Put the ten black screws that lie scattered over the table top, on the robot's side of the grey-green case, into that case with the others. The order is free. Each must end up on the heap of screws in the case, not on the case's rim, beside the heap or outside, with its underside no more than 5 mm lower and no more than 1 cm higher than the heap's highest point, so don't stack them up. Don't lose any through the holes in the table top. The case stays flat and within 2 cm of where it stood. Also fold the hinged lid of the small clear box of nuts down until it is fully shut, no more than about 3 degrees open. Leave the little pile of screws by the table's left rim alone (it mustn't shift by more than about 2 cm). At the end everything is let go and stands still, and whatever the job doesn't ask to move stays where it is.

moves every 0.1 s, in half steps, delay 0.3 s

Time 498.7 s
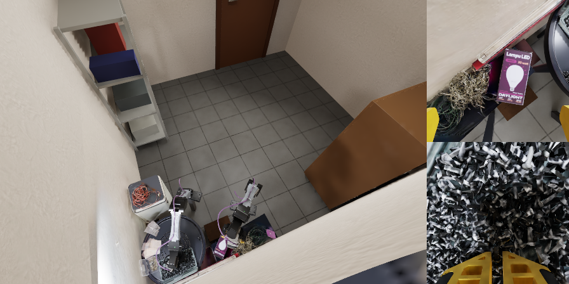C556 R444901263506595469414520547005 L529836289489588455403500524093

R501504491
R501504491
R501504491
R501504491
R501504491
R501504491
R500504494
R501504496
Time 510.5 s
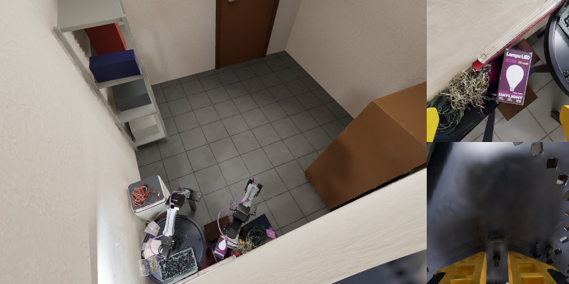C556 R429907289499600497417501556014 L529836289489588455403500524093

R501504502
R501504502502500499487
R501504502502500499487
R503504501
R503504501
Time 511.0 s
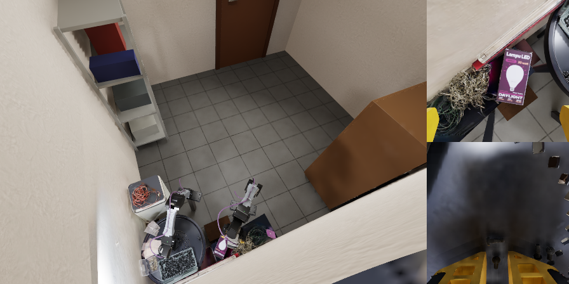C556 R429908289499600498417500556005 L529836289489588455403500524093

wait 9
R501468497498500501496
R501434496494500500496
R503402491485498499496
R506372485475496496496
R518382460471492495496
R527398436469492496496
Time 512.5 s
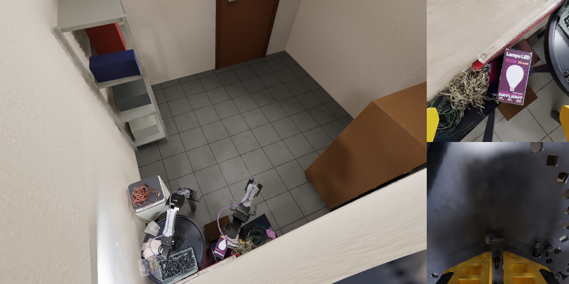C556 R429906289499600498417500556005 L529836289489588455403500524093

R527428436476492497496
R530450433478492497496
R530468425478496497496
R521476436482498497496
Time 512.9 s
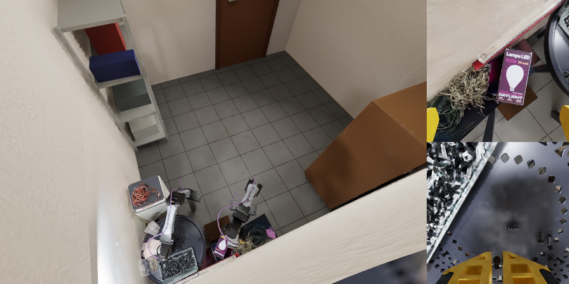C556 R431895281502599486415509552005 L529836289489588455403500524093

R521476425478498497496
R521468411472498497496
R517464412470500497496
R516484427472500499496
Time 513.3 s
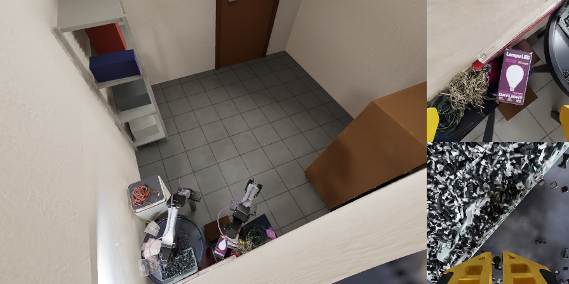C556 R435895274505598483414512549005 L529836289489588455403500524093

R515500444476500497496
R512510454478500499496
R513516462482500497496
R511514469485500499496
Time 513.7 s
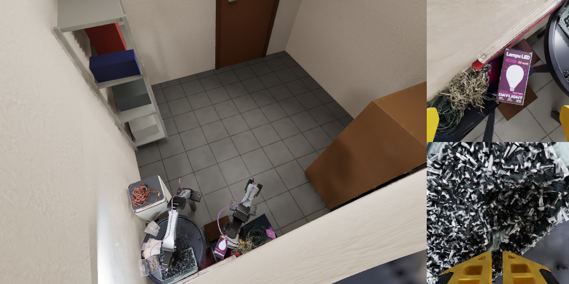C556 R437896265506597475413518546005 L529836289489588455403500524093

R509500472485502499496
R502494474485502501496
R497490473485504501496
R494494475486504503496
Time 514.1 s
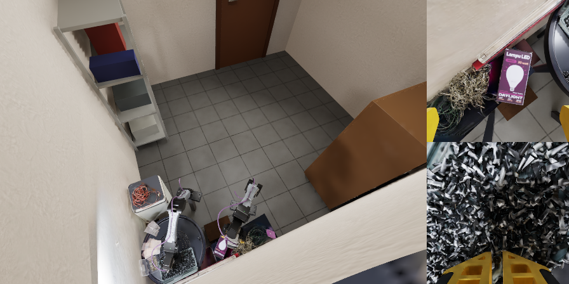C556 R438901263507596472413519545005 L529836289489588455403500524093

R491498478489504504496
R487502481489504504496
R486504484491504503496
R485504488493504504496
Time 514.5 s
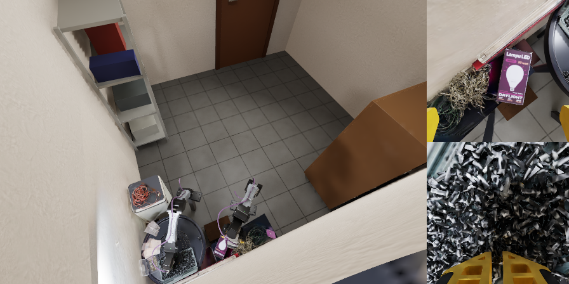C556 R438901261507595469413521544005 L529836289489588455403500524093

R486504490495504504496
R489504493495504504496
R489504493497504503496
R489504493497504503496
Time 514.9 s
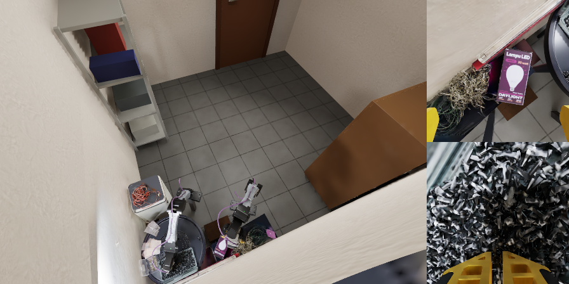C556 R438901259507594466413522544005 L529836289489588455403500524093

R488504496497504503496
R488504496497504503496
R490504495497504503496
R490504495497504503496
R490504495497504503496
R488504496497504503496
R488504496497504503496
R491504497
R493504498
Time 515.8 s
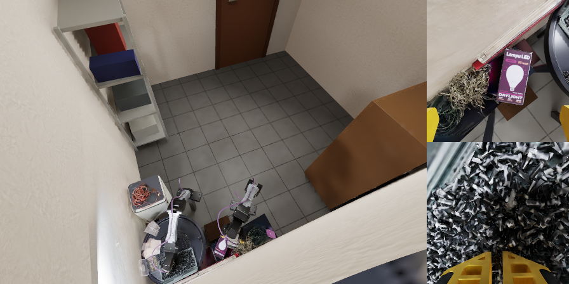C556 R438901259507594466413522543005 L529836289489588455403500524093

R493504498
R494504500
R494504502
R494504502
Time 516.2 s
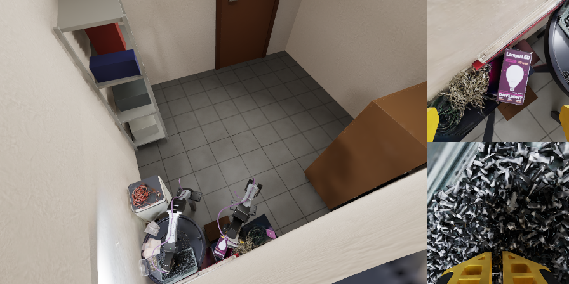C556 R438901258507593465413522543005 L529836289489588455403500524093

R494504502
R492504503501504502514
R492504503501504502509
R492504503501504502506
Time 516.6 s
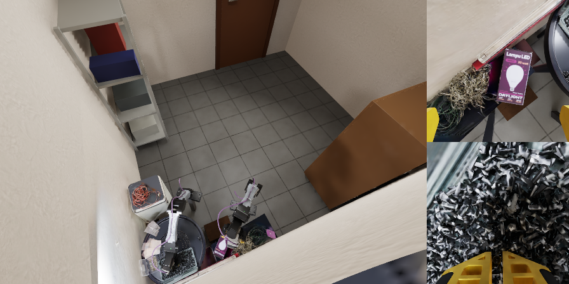C556 R438901258507593464413523543005 L529836289489588455403500524093

R489506506504504505500
R489504506503504503500
R489504506503504503500
R491504505503504503500
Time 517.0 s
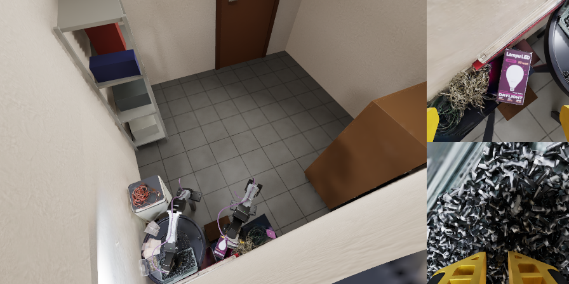C556 R439901258507593464413524543014 L529836289489588455403500524093

R491470505501504504500
R491436503497504505500
R476412523505504509500
R460386539510502511500
R453400560513502515500
R449424582517500513500
R454446596519498513500
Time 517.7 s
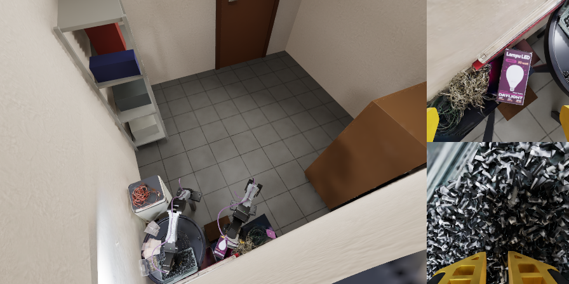C556 R438898260507595469413521544014 L529836289489588455403500524093

R459454604521496512500
R460454606519494513500
R465448583513494513500
R464442582511494513500
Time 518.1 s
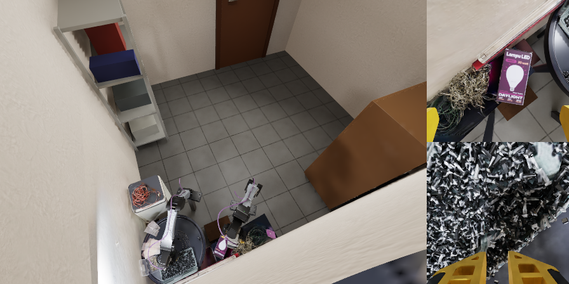C556 R432896271505598479412514546014 L529836289489588455403500524093

R463444584513494513500
R466448581513494513500
R464450588515494512500
R463452592515494512500
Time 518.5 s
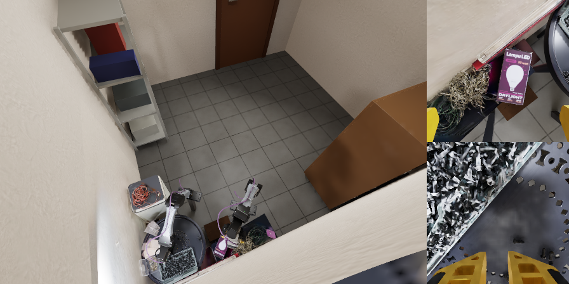C556 R429896282503599489411508545014 L529836289489588455403500524093

R467454585515494512500
R470468573508496510500
R473480558501496510500
R477490552497496509500
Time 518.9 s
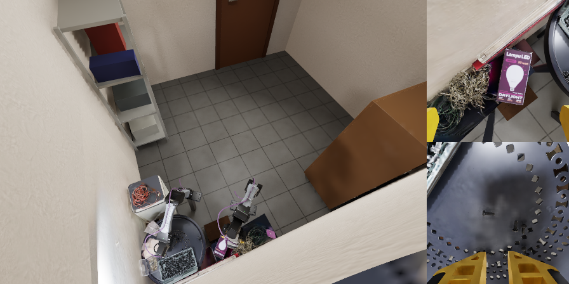C556 R425896292502600497410503544014 L529836289489588455403500524093

R475482527491498511500
R478476503487498511500
R482474489484498509500
R485476486486498509500
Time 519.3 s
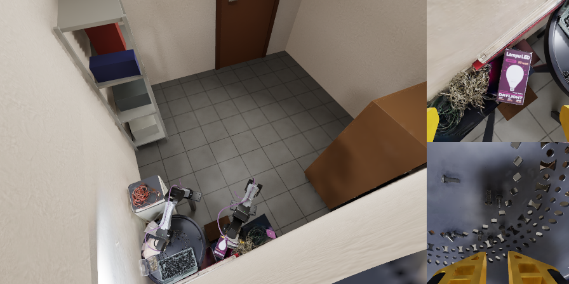C556 R424900303503600505410500543014 L529836289489588455403500524093

R488478489488498508500
R491480491490498508500
R493484492491498505500
R496486493493498504500
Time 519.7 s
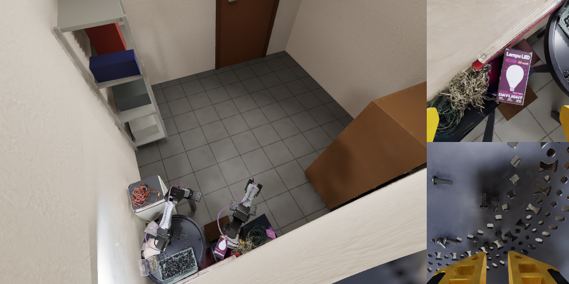C556 R423902302502600502409501543014 L529836289489588455403500524093

R496484493495498504500
R494484496495498504500
R496484499
R496484499
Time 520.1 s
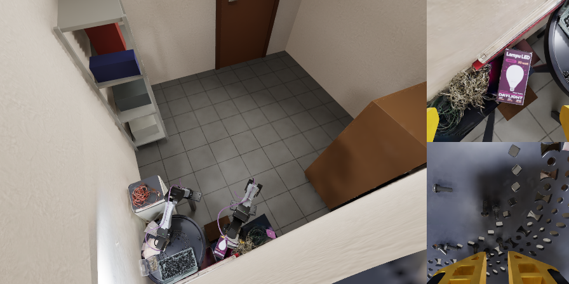C556 R423903301501600500409501542014 L529836289489588455403500524093

R496482501
R496482499
R496482499
R496482499
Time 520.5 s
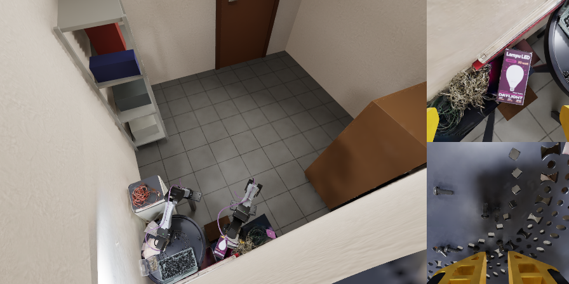C556 R423903301501600500409501542014 L529836289489588455403500524093

R496482499
R496482499
R496482499
R496482499
R496482499
R498482501
R498484501
R498486501
R496488501
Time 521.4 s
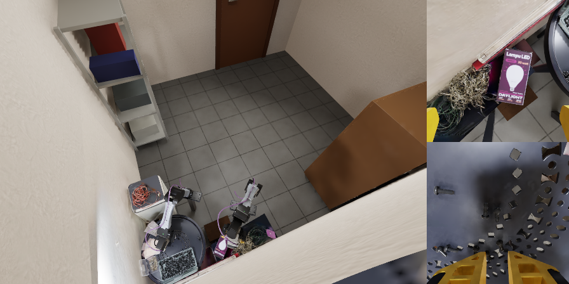C556 R423903301501600499409501542014 L529836289489588455403500524093

R496490501
R498490501
R498490501
R499490503
R496490501
R498490501
R498490501
R499490503
R496490501
R497502503
R496510501
R496516501
R497522503
R498526501
R497526499
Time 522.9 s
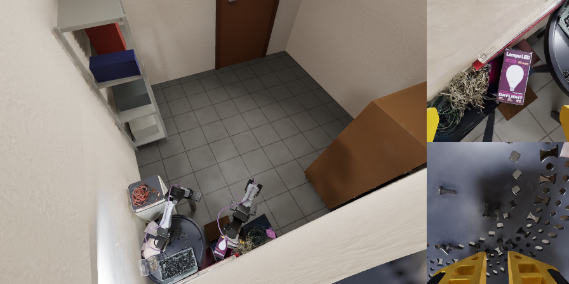C556 R423902301501600498409501541014 L529836289489588455403500524093

R495524497
R495524497
R496524499
R498524501
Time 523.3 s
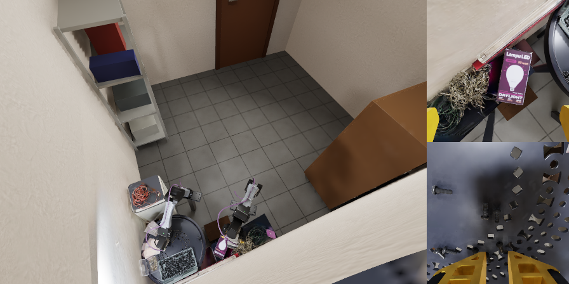C556 R423904301500600498409501541014 L529836289489588455403500524093

R499526503
R497526503
R497524503
R497522503
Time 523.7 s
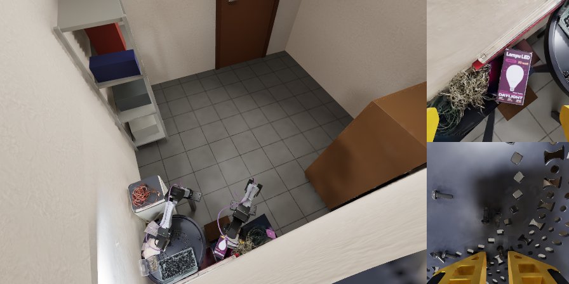C556 R423904301500600497409501541014 L529836289489588455403500524093

R497522505
R499522504
R497522505
R497522505
R497522505
R497522505
R497522505
R499520503
R499516503
R499510503
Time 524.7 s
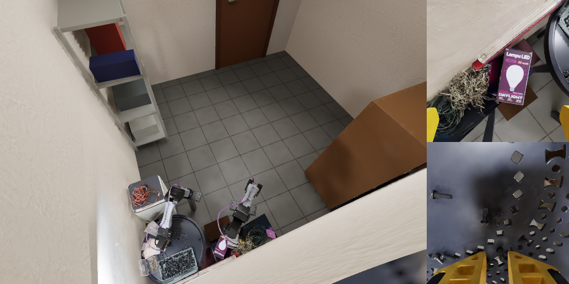C556 R423905301500600497409501541014 L529836289489588455403500524093

R500506500
R501504502
R501504502
R501504502
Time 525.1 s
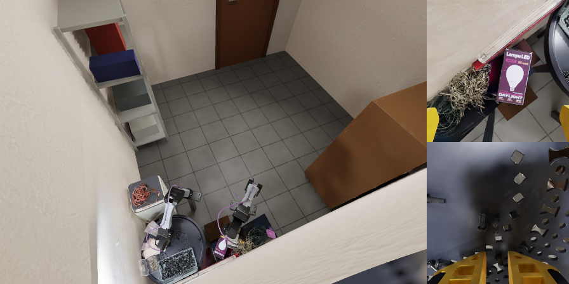C556 R422907301500600498409501541014 L529836289489588455403500524093

R501504502
R501504502
R501504502
R501504502
R501504502
R501504502
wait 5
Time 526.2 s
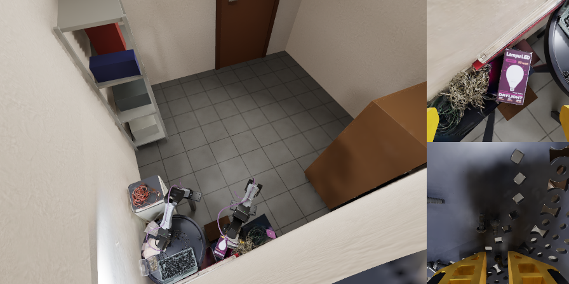C556 R423907301500600498409500541014 L529836289489588455403500524093

R500500500500500500487
R500500500500500500487
hold
hold
hold
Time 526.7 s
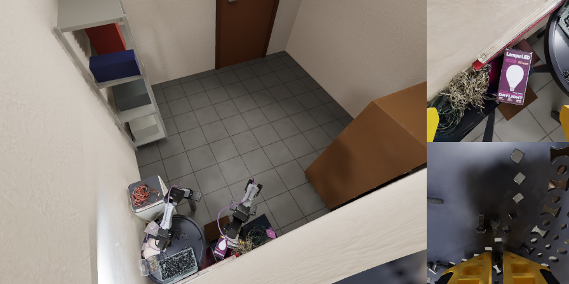C556 R423907301500600498409500541005 L529836289489588455403500524093

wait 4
R499466496496500501496
R497432492494500502496
R509398484484488501496
R523366475470476499496
R542376456464470499496
R560400440463468497496
R567434435469468496496
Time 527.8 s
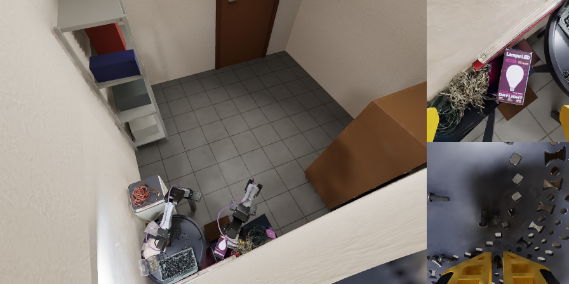C556 R422901300499600495408501539005 L529836289489588455403500524093

R572460432470470493496
R570466420466472494496
R563468416466474494496
R567474410465472495496
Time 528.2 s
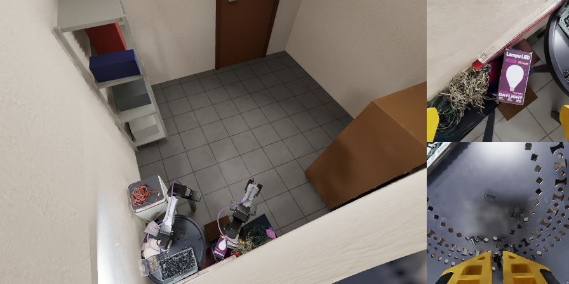C556 R428894295498599486404502527005 L529836289489588455403500524093

R568478406464472493496
R563480410466474494496
R567476404464472493496
R570468399462472494496
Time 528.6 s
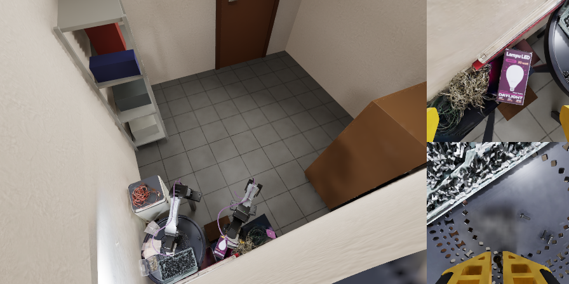C556 R437894286500597475401504514005 L529836289489588455403500524093

R564464403462474494496
R559480417464474493496
R552496434468476492496
R546508447472476492496
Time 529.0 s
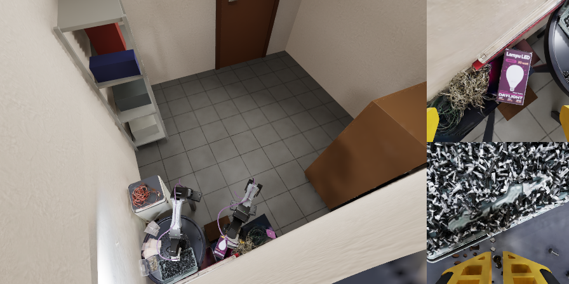C556 R445895276503594466400504503005 L529836289489588455403500524093

R544518460478478492496
R541516465480480492496
R535502467480484492496
R527494468483488493496
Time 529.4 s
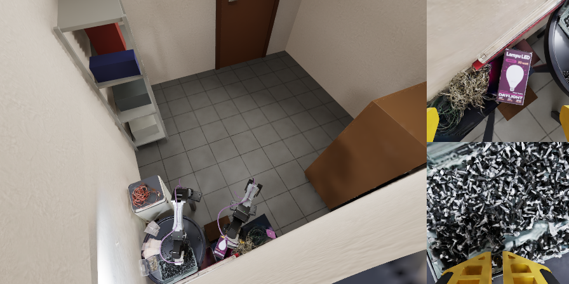C556 R448897271506591458400504495005 L529836289489588455403500524093

R522498472485490494496
R517502475487492494496
R514506478490494495496
R510508480492496494496
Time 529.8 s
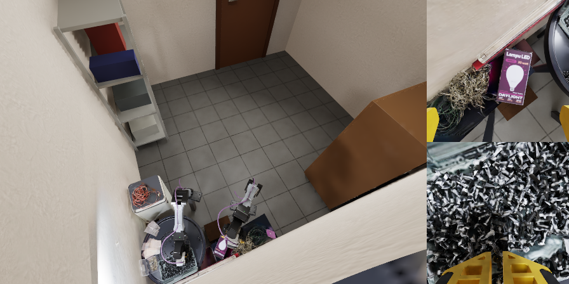C556 R450900268507589454400504492005 L529836289489588455403500524093

R509510484494496496496
R511508488494496496496
R510508492496496495496
R511508494499496496496
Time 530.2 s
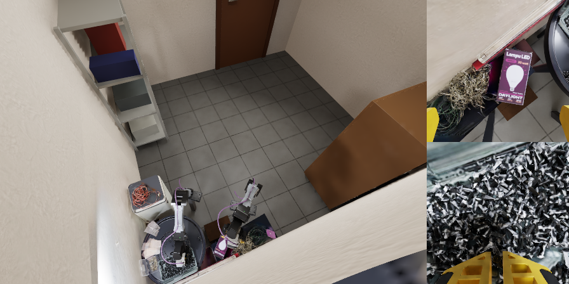C556 R450900266507587450400503491005 L529836289489588455403500524093

R509510497499496496496
R509510497499496496496
R509508497499496496496
R510510499501496496496
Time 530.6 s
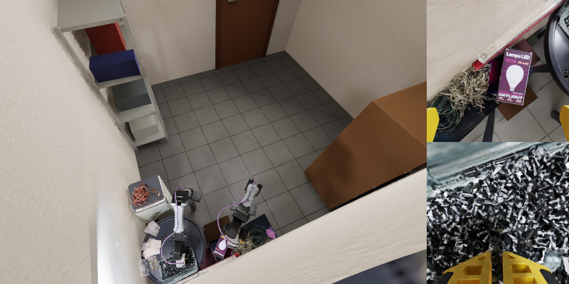C556 R450900265507586450400503491005 L529836289489588455403500524093

R510508499501496496496
R510508499501496496496
R510510499501496496496
R510510499501496496496
R510508499501496496496
R510510499501496496496
R510508499501496496496
R510508499501496496496
R510510499501496496496
R510508499501496496496
R510508499501496496496
R510508499501496496496
R510508499501496496496
R510510499501496496496
R510508499501496496496
R510508499
R509508501
R509508501
R511508501501496496514
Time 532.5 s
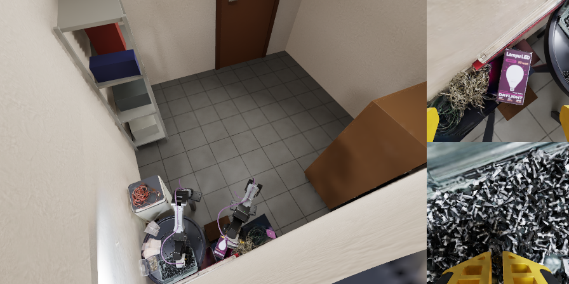C556 R450900265507586449400503491005 L529836289489588455403500524093

R509508501501496496510
R509508501501496496508
R510502499
R508502499
R508502499
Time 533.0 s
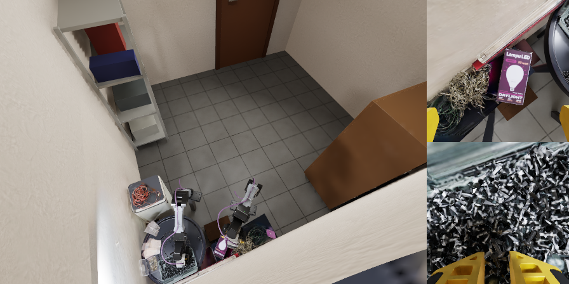C556 R450901265508586450400504491016 L529836289489588455403500524093

R509464497497496497500
R508426493492496496500
R502418499502484499500
R494410502510470505500
R484416509513460508500
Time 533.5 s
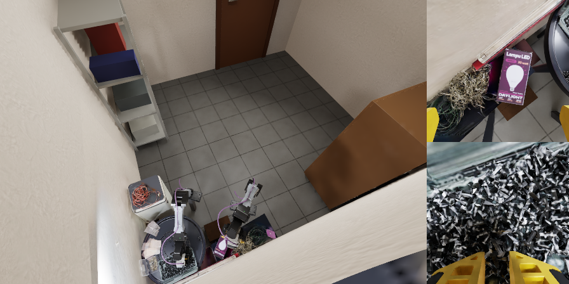C556 R450901265508586450400504491016 L529836289489588455403500524093

R471442527518456511500
R461474549527454512500
R460490558530452515500
R461490555528450516500
